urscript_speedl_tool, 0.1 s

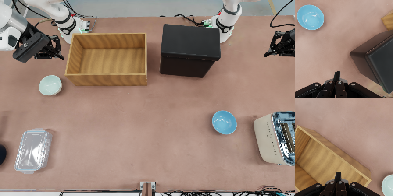R -381 574 396, 29 96 3, -78 26 -57, 0. L 503 566 398, -31 95 5, -76 -28 59, 1. Camera 942, -1 94 34, 100 1 0

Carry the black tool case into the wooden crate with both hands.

speedl(in_tool([0.031, -0.204, 0.174, 0.33, 0.12, -0.49]), a=5) # right
rq_move(255) # right
speedl(in_tool([-0.090, 0.046, 0.091, -0.32, 0.11, 0.60]), a=5) # left
rq_move(254) # left
